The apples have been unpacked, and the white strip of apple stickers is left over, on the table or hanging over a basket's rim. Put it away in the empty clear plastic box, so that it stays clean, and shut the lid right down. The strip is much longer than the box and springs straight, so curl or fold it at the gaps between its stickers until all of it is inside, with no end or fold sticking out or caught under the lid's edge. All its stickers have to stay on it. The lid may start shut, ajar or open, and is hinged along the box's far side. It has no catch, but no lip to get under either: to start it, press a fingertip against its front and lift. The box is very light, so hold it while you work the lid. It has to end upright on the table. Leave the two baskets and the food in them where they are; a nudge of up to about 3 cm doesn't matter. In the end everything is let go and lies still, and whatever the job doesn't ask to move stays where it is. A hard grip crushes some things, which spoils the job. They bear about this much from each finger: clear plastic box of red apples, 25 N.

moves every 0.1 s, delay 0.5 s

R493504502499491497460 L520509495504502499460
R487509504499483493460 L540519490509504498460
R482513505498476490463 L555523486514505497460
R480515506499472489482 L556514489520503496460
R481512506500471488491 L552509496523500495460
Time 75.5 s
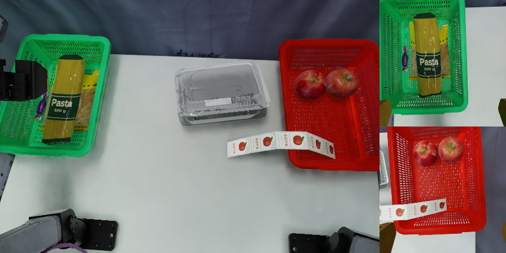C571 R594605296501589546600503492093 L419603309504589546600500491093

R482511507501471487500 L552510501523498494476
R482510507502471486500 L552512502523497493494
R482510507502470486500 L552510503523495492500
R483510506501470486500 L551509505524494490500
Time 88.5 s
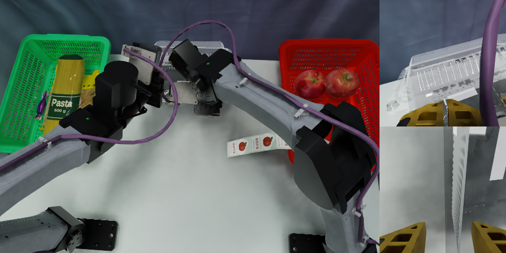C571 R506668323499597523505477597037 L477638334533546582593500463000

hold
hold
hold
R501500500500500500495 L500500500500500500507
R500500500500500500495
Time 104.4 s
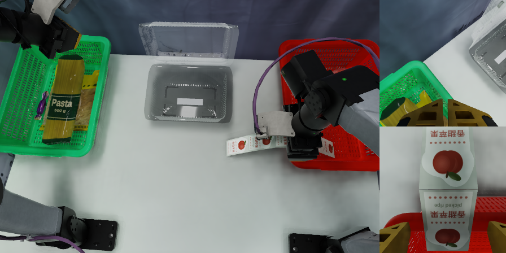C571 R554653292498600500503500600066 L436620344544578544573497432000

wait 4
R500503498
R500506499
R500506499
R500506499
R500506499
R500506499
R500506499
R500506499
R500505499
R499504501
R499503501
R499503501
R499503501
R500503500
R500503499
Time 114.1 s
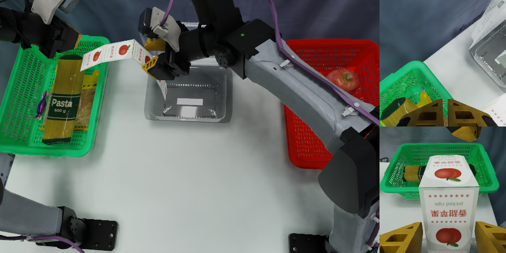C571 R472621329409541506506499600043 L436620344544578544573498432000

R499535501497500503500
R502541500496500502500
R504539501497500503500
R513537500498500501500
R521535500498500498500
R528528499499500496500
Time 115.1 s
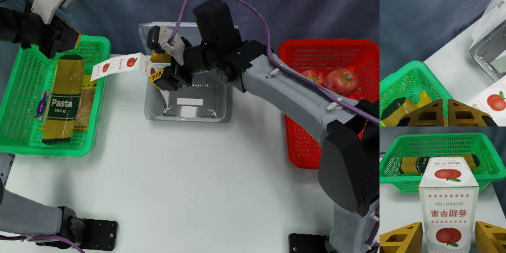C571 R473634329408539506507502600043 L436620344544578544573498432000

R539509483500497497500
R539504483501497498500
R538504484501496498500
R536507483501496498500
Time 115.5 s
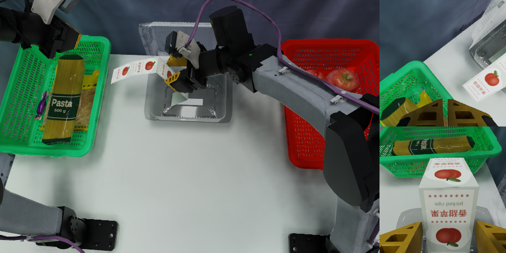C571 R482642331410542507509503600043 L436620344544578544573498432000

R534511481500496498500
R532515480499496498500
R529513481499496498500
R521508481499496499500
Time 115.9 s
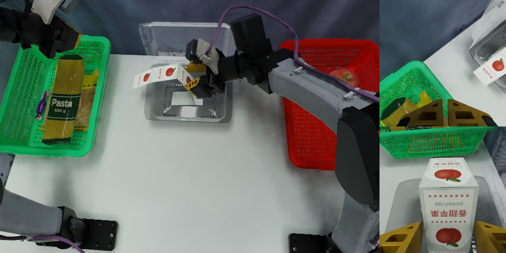C571 R493648331411546507510503599043 L436620344544578544573498432000

R512503481499496499500
R506498481498496500500
R504497482498497500500
R504496482497497500500
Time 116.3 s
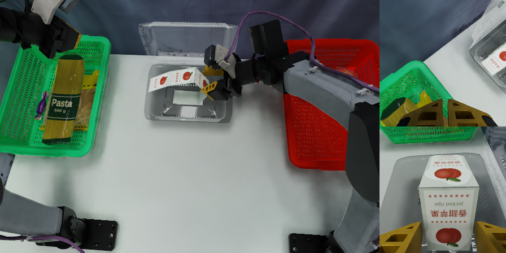C571 R504654331412547508510502600043 L436620344544578544573498432000

R502500482496498492500
R501503483496498484500
R500506487496499477500
R498504493498499472500
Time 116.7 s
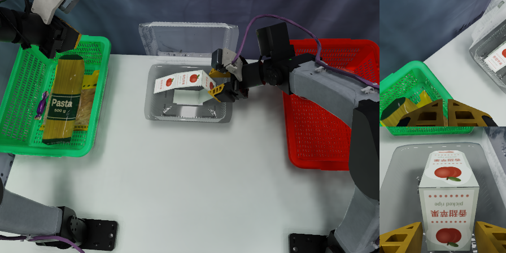C571 R507656331413548508509500600043 L436620344544578544573498432000

R499509493498499470500
R504518491496500468500
R508529490493501466500
R511535489491502464500
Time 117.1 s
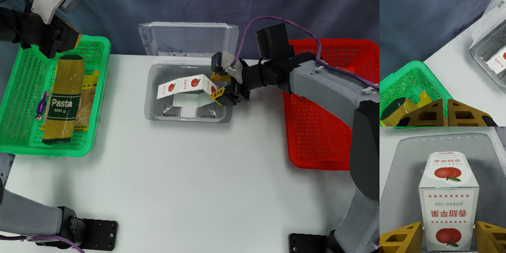C571 R508657329416554505508503600043 L436620344544578544573498432000

R512533489492502472500
R514529488492501472500
R514525489493502470500
R511523492494501468500
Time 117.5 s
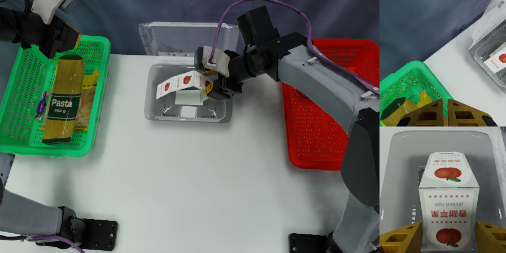C571 R504653330430571507506496600043 L436620344544578544573498432000

R510525489493501466500
R514524487492502472500
R518522486492503479500
R521519486492503485500
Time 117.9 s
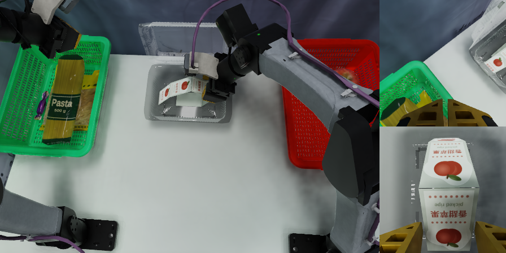C571 R504657329446584505507498600043 L436620344544578544573498432000

R517515488494503489500
R514514491495503491500
R512513492495502492500
R510512492495502493500
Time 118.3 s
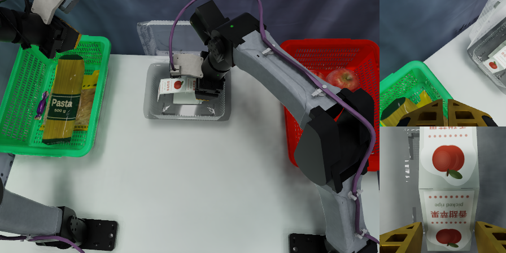C571 R501660330467594505504496600043 L436620344544578545573498432000

R507511494496501495500
R503506496498501497500
hold
hold
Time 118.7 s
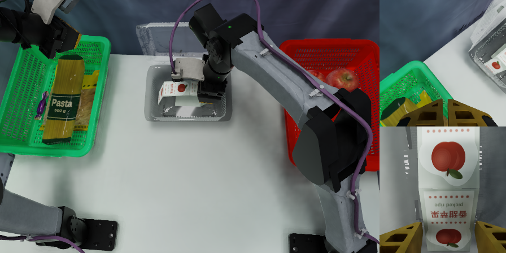C571 R504661329473596504505497600043 L436620344544578545573498432000

hold
R498499500
R498499500
hold
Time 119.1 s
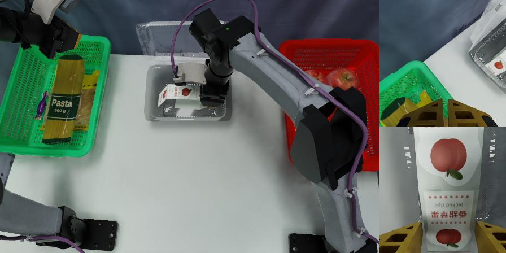C571 R506664327479598500507501600043 L436620344544578545573498432000

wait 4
R500499501500500501532 L516497507
R500499501500500501532 L532495514
R500499501500500501518 L545492520
L552491523500500500500
R500491500 L549492524
R501484500 L546492525
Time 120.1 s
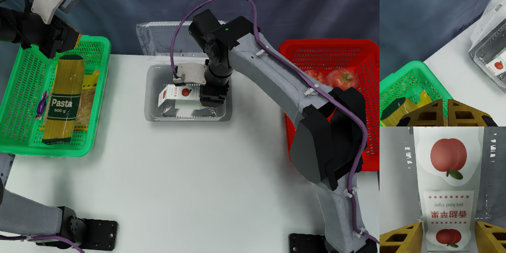C571 R506664327479598500507501600043 L436620344544578545573498432000

R502476500 L546493524499497500500
R503473500 L546494522498497500500
R504473498 L542497518497497501500
R505475496 L537500513496497501500
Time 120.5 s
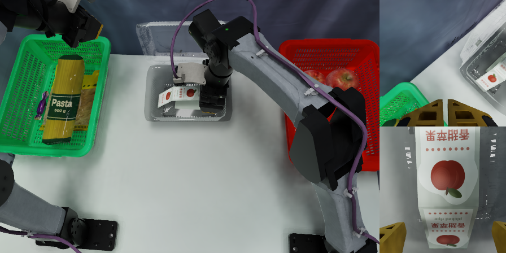C571 R506664327479598500507501600074 L448618348545578543571498429000

R506478494497499499500 L526504507495497502500
R507482493497499498500 L516506503494497502500
R506492482500500494500 L506508499494497502500
R505501472504501490500 L502508496495497502500
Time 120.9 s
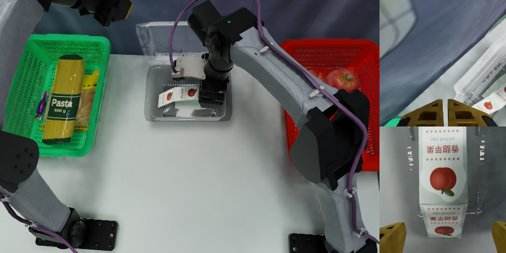C571 R506659328478598502507500600074 L464614358546576545570500428000

R506505462510503486500 L501508495495498502500
R498493464519503488500 L501508495496498502500
R494482475525504492500 L502507496496499501500
R495482485526505494500 L502507496497499501500
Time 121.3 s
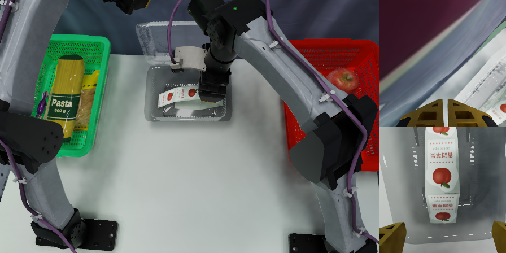C571 R506649328477597504507498600074 L475612363547576546570500428000

R499486496522507496500 L502506497497499501500
R502490502518507497500 L502505498
R502489508514506500500 L501505499
R502487510511504502500 L500503500
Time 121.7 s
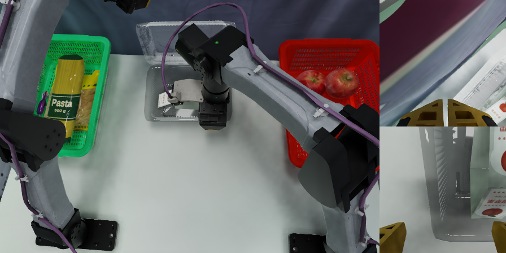C571 R508656311495600502505499600074 L475612363545577545571500429000

R501484510510503503500
R500483508509502503500
R501484507508502503500
R500484506507502503500
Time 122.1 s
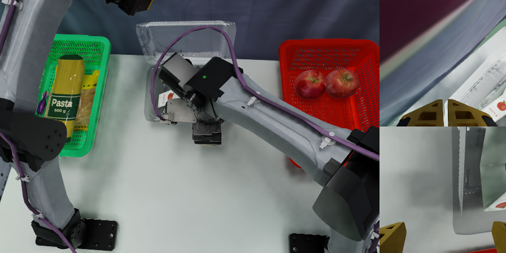C571 R507656305503599514505486599074 L476613362545578544571499430000

R500486505506501503500
R499491503504501502500
R500498501
R500503500
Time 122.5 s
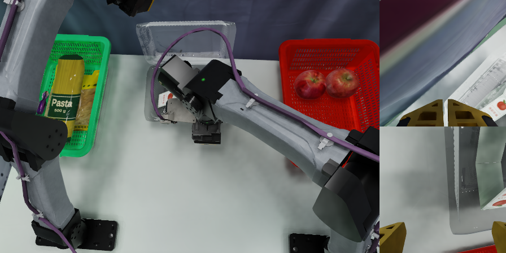C571 R507656306505598518507481598074 L476614362544579543572498430000

R500504499
R500503500
R499502500
R500502500
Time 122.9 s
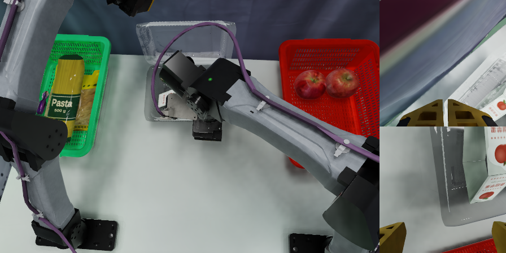C571 R507651307502597524509476597074 L476614362544579543572498430000

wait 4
R500509501499499500495 L504508502
R500516503499499500495 L508517504
R501522504499498500492 L512523506501499500500
R500525506499498500492 L514518508503498499500
R499527507500497500492 L515511511506497498500
R498528508500497500492 L514510511507497498500
